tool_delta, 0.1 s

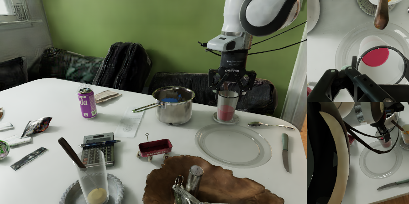R 241 286 612, 0 100 1, 96 1 -27, 68. Camera 428, -1 43 90, 100 3 0

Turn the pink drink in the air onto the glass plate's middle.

R479514427499499498460
